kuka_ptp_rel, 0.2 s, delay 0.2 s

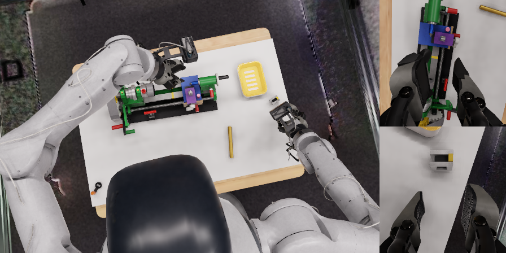R joints -123 -30 89 -98 -56 2 5, 328 -438 62, 74 8 -67, 34 -90 27, 45. L joints -1 -75 -5 -73 4 -27 -60, 459 -81 319, -1 -52 -85, -99 -12 8, 22. Camera 155 -49 1361, 14 -3 -99, -20 -98 0

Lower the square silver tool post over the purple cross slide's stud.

R: PTP_REL {A1 1.90, A2 -0.57, A3 -1.27, A4 1.03, A5 -0.47, A6 -0.32, A7 0.19}
R: GRIP(44.8)
L: GRIP(21.9)
